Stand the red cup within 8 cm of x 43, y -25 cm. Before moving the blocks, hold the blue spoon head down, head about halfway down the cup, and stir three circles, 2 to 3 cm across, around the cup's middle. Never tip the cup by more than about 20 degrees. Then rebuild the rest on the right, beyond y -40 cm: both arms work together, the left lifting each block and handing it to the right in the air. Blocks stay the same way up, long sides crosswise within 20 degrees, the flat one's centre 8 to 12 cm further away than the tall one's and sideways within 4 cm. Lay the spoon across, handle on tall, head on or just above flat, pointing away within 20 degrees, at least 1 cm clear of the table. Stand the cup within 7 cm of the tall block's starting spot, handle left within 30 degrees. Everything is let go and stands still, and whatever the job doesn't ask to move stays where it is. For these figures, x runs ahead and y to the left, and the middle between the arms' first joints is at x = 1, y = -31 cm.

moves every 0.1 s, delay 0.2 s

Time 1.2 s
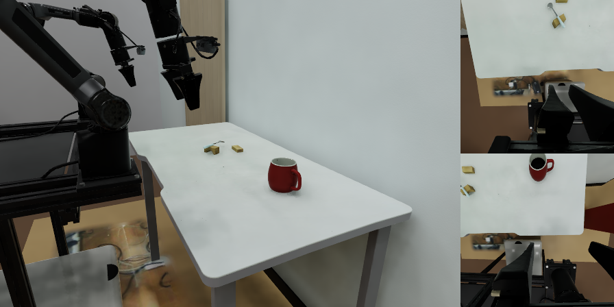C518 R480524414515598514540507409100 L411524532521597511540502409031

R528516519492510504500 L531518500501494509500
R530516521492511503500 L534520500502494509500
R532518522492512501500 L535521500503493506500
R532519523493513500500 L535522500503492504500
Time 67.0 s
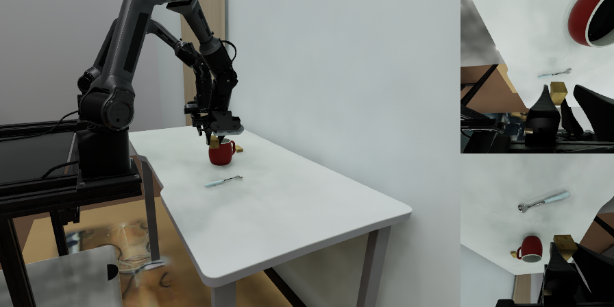C518 R487564472486592537405498469029 L482558487511593466594501533049

R516506462500495499490 L493497543
R509504471500496500490 L495499534501498501500
R509509473500496500490 L496501534500497500500
R510514472500496500490 L497504536500497500500
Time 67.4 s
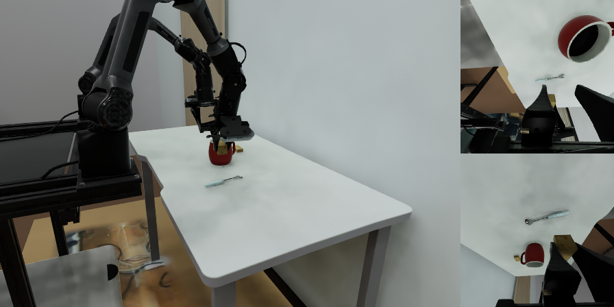C518 R494566462487592536406500467029 L482555498511594467594501534054

R513520467499495500490 L498505541500497500500
R507517474499496501490 L499504534500497500500
R508519475499496501490 L500507533500497501500
R510522474499496500490 L502510534500497501500
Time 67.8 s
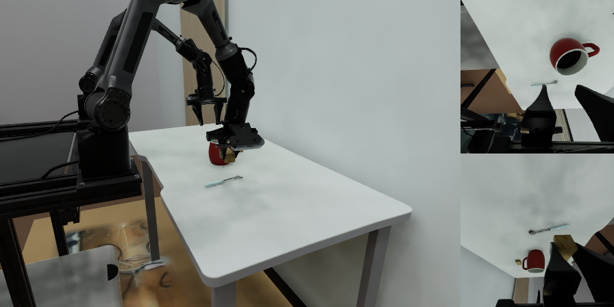C518 R499569454487592536406501465029 L482555509513594468593500538054

R513526470499496500490 L505512539500496501500
R510519478500496500490 L505512531500497501500
R510520482500497499490 L508515531500497500500
R511524485500497498490 L511518533500497500500
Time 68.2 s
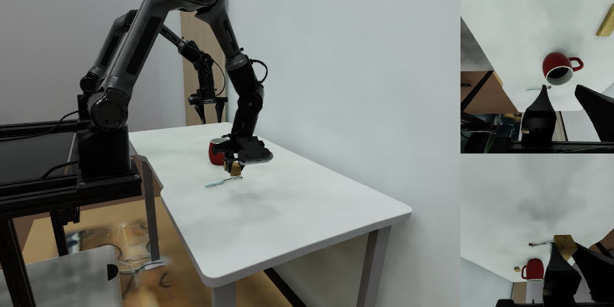C518 R503576445485592535407499462029 L483557520515594468591499541054

R512529484500497498490 L514520538500496500500
R508526489 L515522540500495500500
R505521495 L516524539500496501500
R502518499 L517525538500496501500
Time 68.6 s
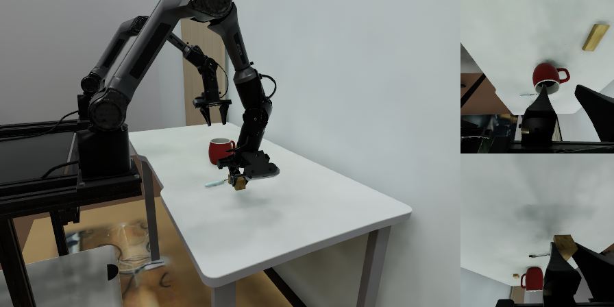C518 R506584439484593534408499460029 L488561530517594469590498544054

R501514500 L517525537500496501500
R501511500 L517525538500496500500
R501509500 L516525538500497500500
R501506500 L515526538501497501500
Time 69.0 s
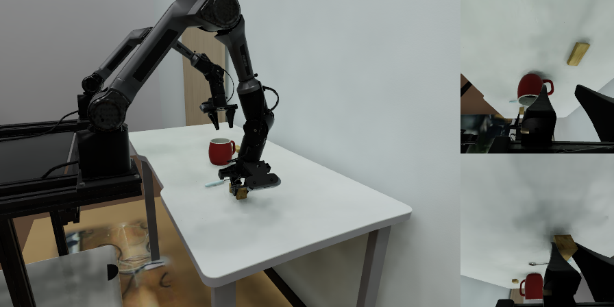C518 R507590439484592535408499460029 L495568541519593470588498548054

R501504500 L515526538501497501500
R501503499 L510522531501497501500
R500502499500499499524 L506518525500497502500
R500502499500499500524 L504516521500497502500
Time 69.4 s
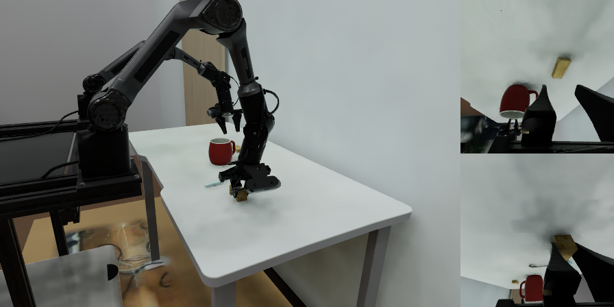C518 R507591439484592535408500460029 L501575552521593471586496550054

R500501499500499500516 L501512515
L497509510
R500491495500499500507 L496507507
R501483492500499500506 L496506506
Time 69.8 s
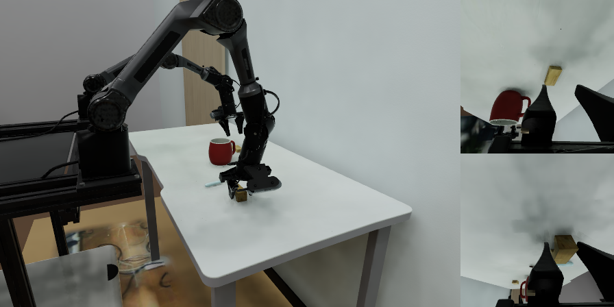C518 R507592439485592535408500460052 L504578557521593471585496552054

R501483493 L496506506
R498483493 L496507506
R496485493 L496507506
R495485492 L496507506
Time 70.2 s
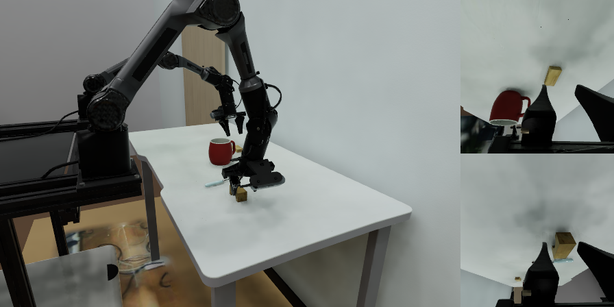C518 R509588438486592536408502461057 L504578557521593471585497552054

R494487492 L496506506
R494489493 L496507506
R493492494 L496505505
R493493495 L497504505
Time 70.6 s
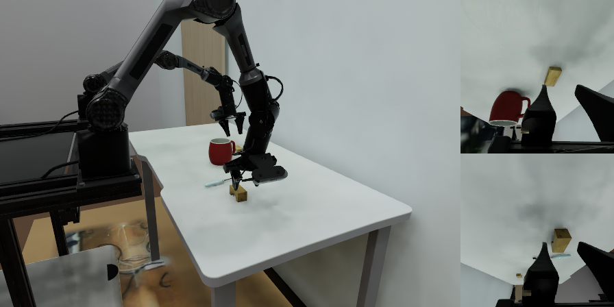C518 R510583436486592536408502461057 L504578557521593471585497552054

R494492495 L497504504
R494491494 L497504504
R494493494 L497504504
R493496496 L497504504
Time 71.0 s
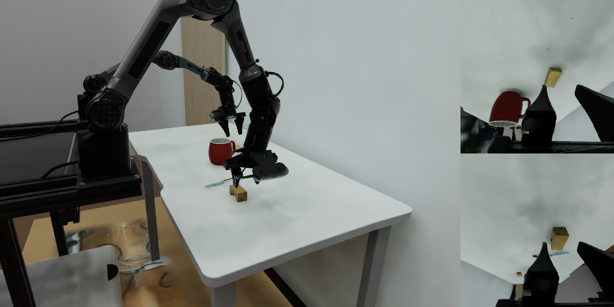C518 R511581436486592536408502461057 L504578557521593471585497552054

R493498497 L497504504
R493499497 L497504503
R493499497 L498503502
R493499497 L499502501
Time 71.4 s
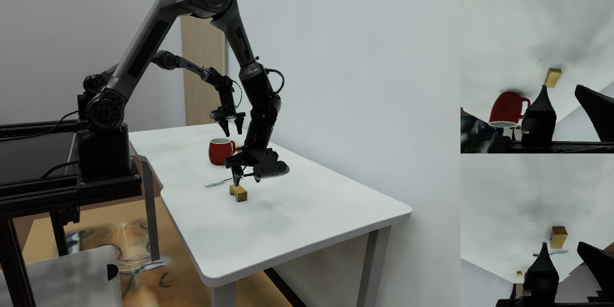C518 R511580435486592536408502461057 L503579558521593471585497553054

R493499497 L499502500
R493499497
R494499498
R496499499
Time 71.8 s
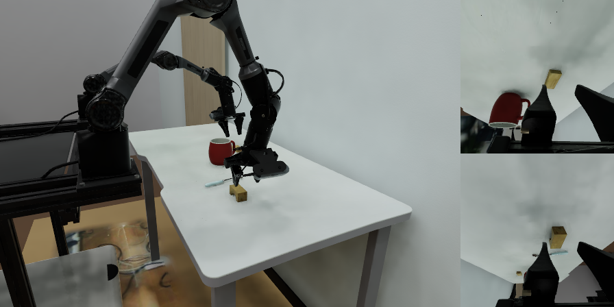C518 R510580435486592536408501460057 L503579558521594471585497553054

R498499499
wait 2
L502513499500504500500
L504525497500507500500
L505530494500507500500
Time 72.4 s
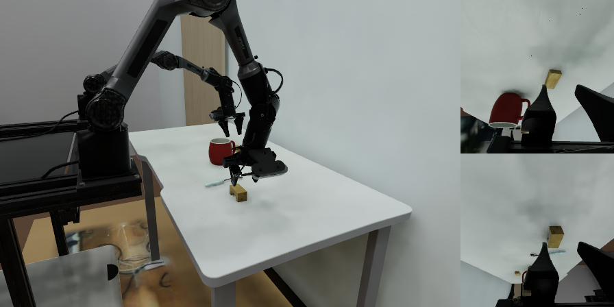C518 R509580434485592535409500459057 L503579558521594471585497553054

L506529492500506500500
L506519493500504499500
L507512492500504499500
L506504493500503499460
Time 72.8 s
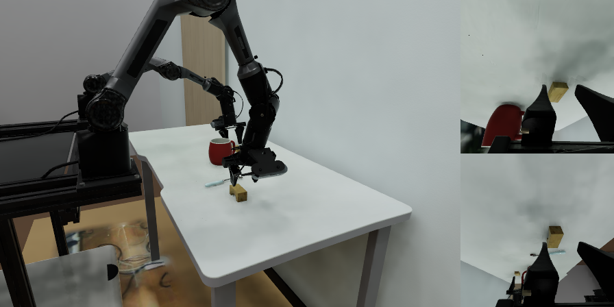C518 R509580434484592535409500459057 L503590558518594470587499550054

L505498494500503499460
L503498494500502499473
L502499495500502499485
L502499495500502499486
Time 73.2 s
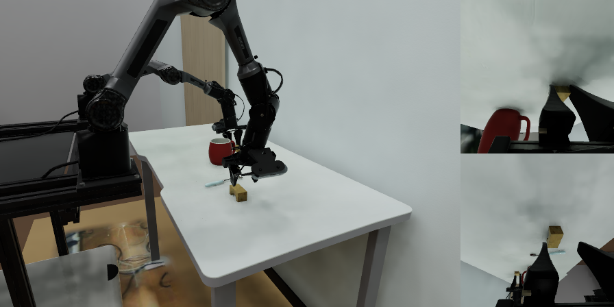C518 R509580434484592535409500459057 L504592557518594470587498549029

L502499495500502499486
L498486492
L494472489
L489463486501503499490
L489456484501502496490
L488455483501502496490
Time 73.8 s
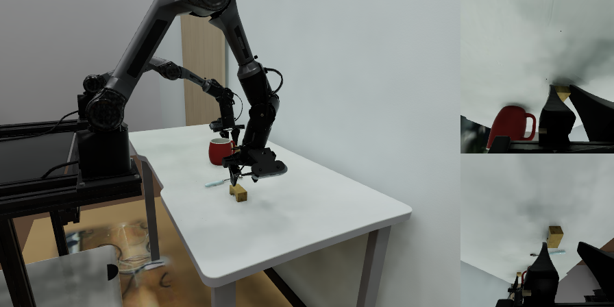C518 R509580434484592535409500459057 L500590555515594469588502548029

L494468486501502496490
R497497505 L492470484500502496490
R495493509499500500500 L488469480500502496490
R492490513 L484465477500502496490
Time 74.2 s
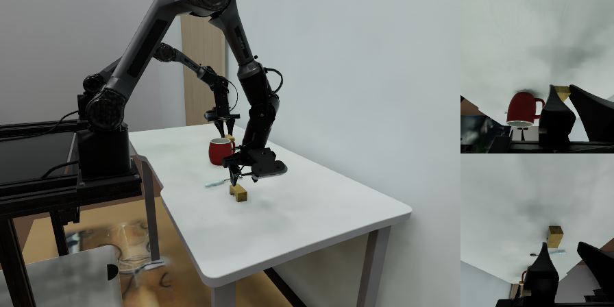C518 R509580434485592535409500459057 L495578552515594469588501547029

R493493511 L492472482501501496490
R491491514499501501500 L491476478501501496490
R489488518 L488478473500501497490
R487485521 L483477467500502497490
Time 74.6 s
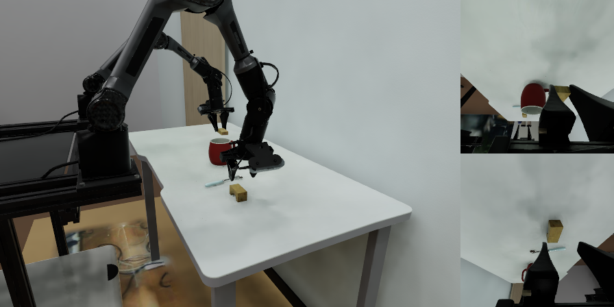C518 R508577437485593535408500460057 L489570546515594469589501546029

R490489516 L491481475500501497490
R489489515499501501500 L491484473500501497490
R488488517 L488486469500501497490
R487485520 L484487463500500497490
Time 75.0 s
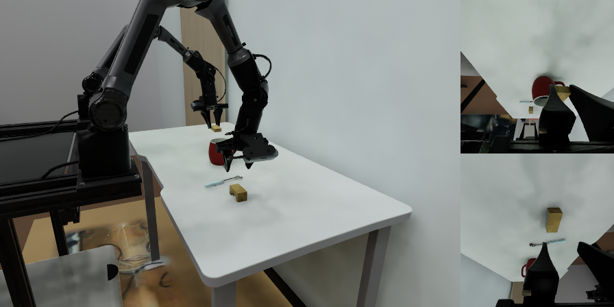C518 R505572443485593534408500461057 L483565538515594469590501544029

R490489516 L491489471500500497490
R490489516 L492490471500500497490
R489487518499501500500 L490489468500500497490
R489484522 L486489461
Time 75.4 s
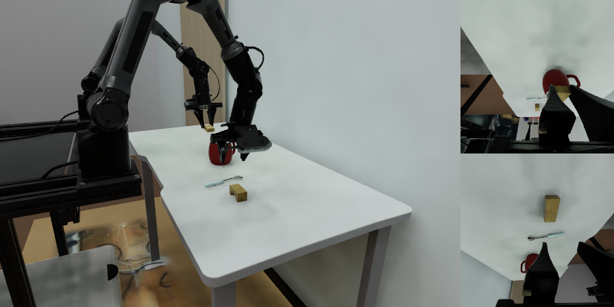C518 R501568447485593534408499461057 L477563528514594469590500543029

R492488517 L491491470
R493487518500501499500 L497492469
R493485521 L500493464500499497490
R493482524501502498500 L501493456
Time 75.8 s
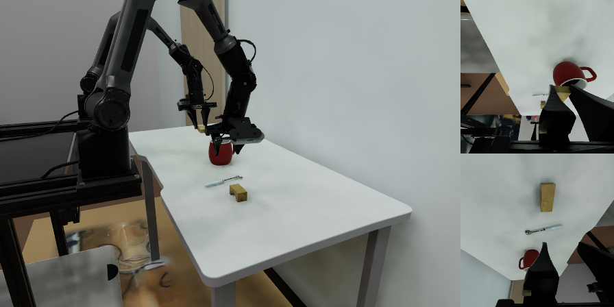C518 R497565452484593532407497462057 L472561518514594469591500542029

R495486519 L501494467
R495486519 L508496469
R493484522502502499500 L514498467500501498490
R492482524502502499500 L518498462
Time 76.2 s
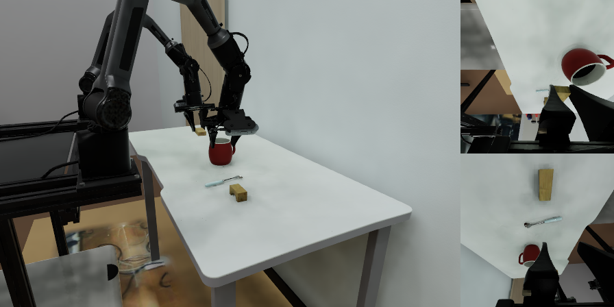C518 R494560457485593532407498464057 L472561507515594469590500543029

R494485520 L516499470
R495487517 L515500475
R495488516502501499500 L516501477
R496489516 L516500478
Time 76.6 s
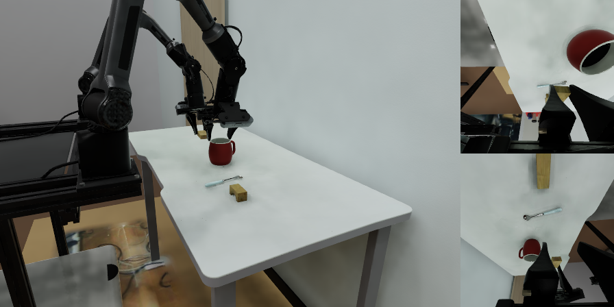C518 R491556462486593533406498465057 L475561497515594469591499542029

R497490515 L513500480
R498491514 L511499483
R499492512501501498500 L509499486
R499492511 L508498488
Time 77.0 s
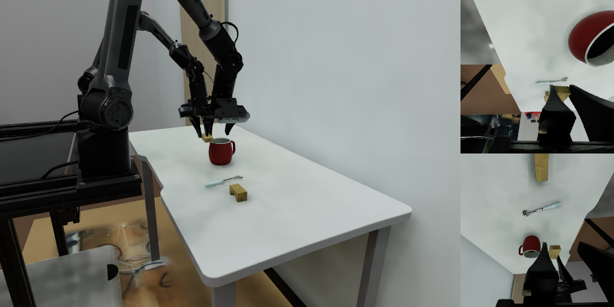C518 R489554465486593534406499466057 L479562491516594470591498542029

R500493510 L508498488
R500493510 L508498488
R500493511 L507499488
R500493511502500499500 L506499488
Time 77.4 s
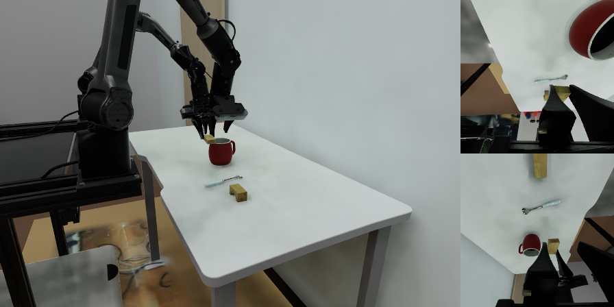C518 R488553467487593534406499467057 L481563488517594470590498543029

R501493509 L504498490
R501495507 L502497493
R501495507 L501497495
R501496507 L501497495
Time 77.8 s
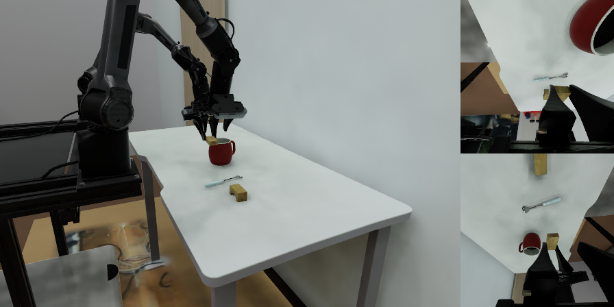C518 R488552468487593534405499467057 L483563487517594470590497543029

R501496507 L501497495
R502496507 L501498495
R501496507 L501497495
R501496507 L501497495
R501496506 L501497495
R501496506 L501497495
R501496507 L501497495
R501496507 L501498496
R501496506 L501499497
R502497506
R502496506
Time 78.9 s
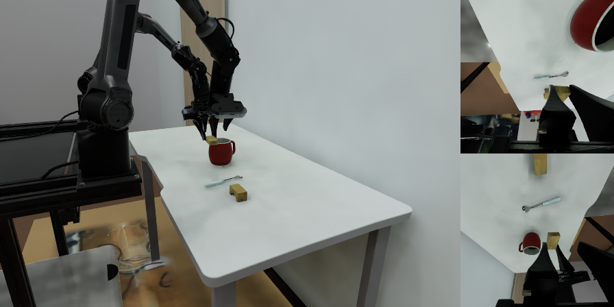C518 R488552468488593534405499468057 L483563485517594470591497542029

R502497506
R501497507
R501496507
R502496506
R502497506
R502497506
R501496507
R501496507
R502497507
R502496506
R499505510503500499500
R497514513503500499500
R495523516504500499500
R493529517503500499500
R494527516
R495523514
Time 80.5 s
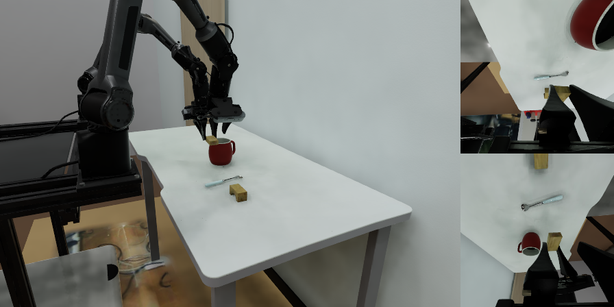C518 R486556470487593536406500467057 L483562485517594470591497542029

R497517511
R498513509
R499509507501501500460
R499506505501500500460
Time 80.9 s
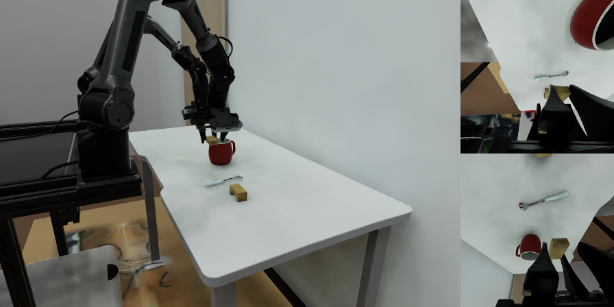C518 R485562473488592537406501467057 L483562485517594470591497542029

R500504505501500499472
R499503504501500500487
R499503504501500500487 L502499501
R499503504501500500487
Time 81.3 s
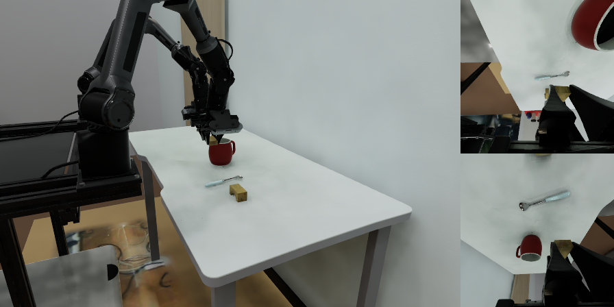C518 R486563474489592537406501467028 L483563485516594470591498542029

R499503504 L501499501500501499522
R498502504 L501499501500501499522
R499502503 L501498501500500499515
R500501502 L501497501
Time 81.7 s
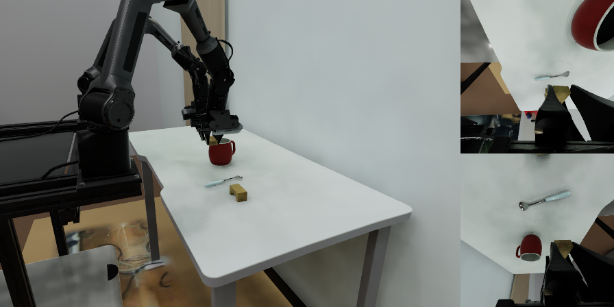C518 R485564474488592537406501467028 L483563485516594470591498542041

R509501490 L498490510
R519501478500499500490 L494482518
R528503471 L494482522501503499540
R531503469500498500490 L493486523502505499540
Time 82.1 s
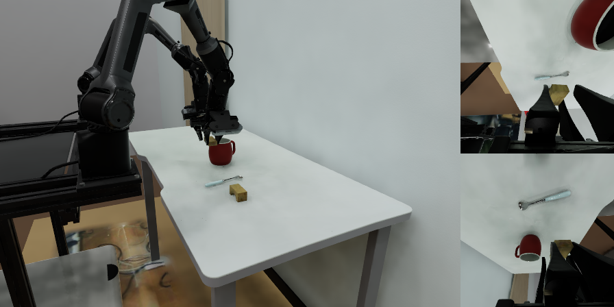C518 R486564473488592537406501466028 L483562486517594470591497542049

R531504470 L493491520503506499536
R519504480 L493495514503505499517
R522508484499498500490 L494497510503507498506
R529511486 L495498508504509498500
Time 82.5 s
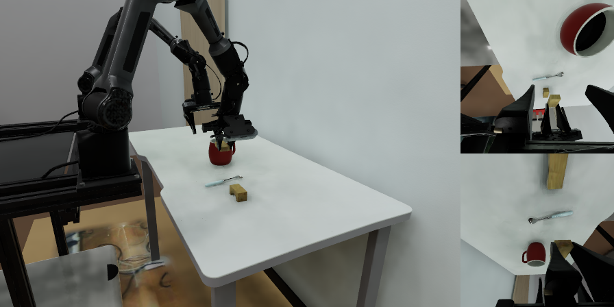C518 R496565463488592537406502466028 L482557492518594470592495539095

R537514484499497500490 L497498508505511497500
R528510488 L497498507504508497500
R527511489499497500490 L498497508504508497500
R530514489499497500490 L498497507505509496500
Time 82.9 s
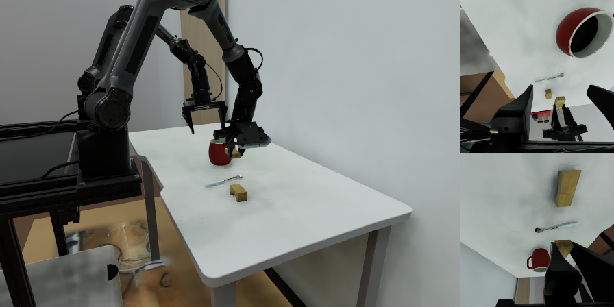C518 R504569458487592537406501465028 L481557493517595473595491530098

R537517487500497499490 L498498508506511496500
R527512490 L498498506504508497500
R527512489499497499490 L498498505504508497500
R531514489499497500490 L498498505505509496500
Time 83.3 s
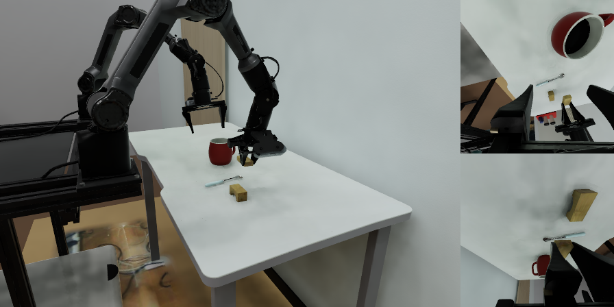C518 R514574455486592536407500463028 L481557495517595475597488520098

R537517487499497500490 L498498506506511495500
R527512489 L499498505504509496500
R523518490 L500498504505511496500
R522525491499497499490 L500498505506513495500
